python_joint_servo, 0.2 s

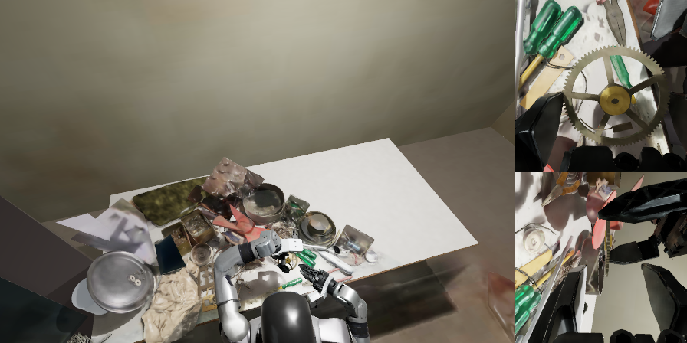R joints 6 -25 -21 -35 -25 -45 51, 215 -90 171, 61 75 -26, 16 19 97, 41. L joints -96 31 -61 3 -41 70 -61, 254 -41 155, -15 -42 -89, -99 9 13, 76. Camera -84 57 1112, 63 1 -78, -1 -100 -2
right.servo_j([0.111, -0.445, -0.373, -0.611, -0.439, -0.786, 0.896])
right.gripper.move(0.041)
left.servo_j([-1.672, 0.538, -1.060, 0.055, -0.721, 1.222, -1.073])
left.gripper.move(0.076)

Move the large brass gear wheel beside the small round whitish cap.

right.servo_j([0.047, -0.376, -0.275, -0.622, -0.553, -0.723, 0.917])
right.gripper.move(0.039)
left.gripper.move(0.035)
